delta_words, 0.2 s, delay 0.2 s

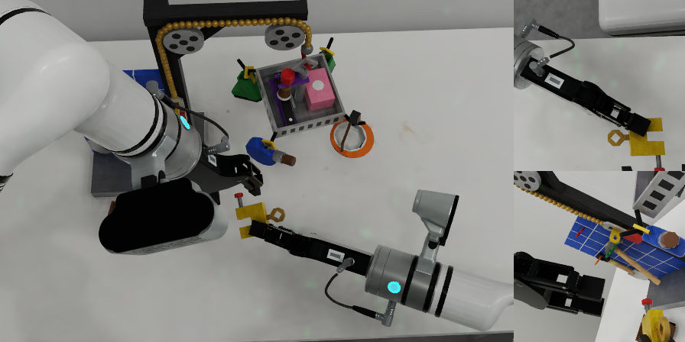R 6 668 211, -91 19 37, 31 91 29, 12. L -28 607 238, 35 93 9, -93 36 -10, 44. Camera 794, 0 92 40, 100 0 0

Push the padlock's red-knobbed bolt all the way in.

R left 8 down 1 away 2 tipaway 3 ccw 1 tipright 4 close 12 L left 6 away 3 tipaway 4 cw 8 close 44
